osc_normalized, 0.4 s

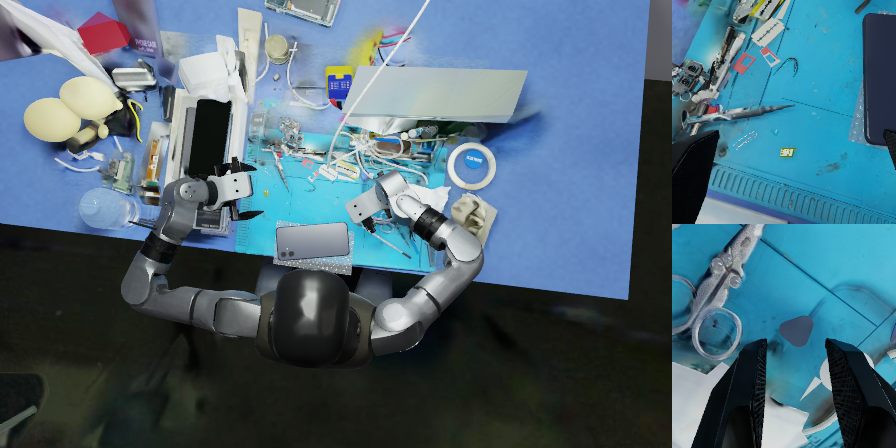R 249 -112 19, -5 5 -100, 81 58 -1, 28. L 234 149 127, 17 -69 -71, -96 -26 2, 82. Camera 134 -21 1409, 4 0 -100, 9 -100 0

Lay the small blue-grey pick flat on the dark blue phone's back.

[0.005, -0.001, -0.021, 0.000, 0.000, 0.000, 0.33, 0.000, 0.000, 0.000, 0.000, 0.000, 0.000, -1.00]
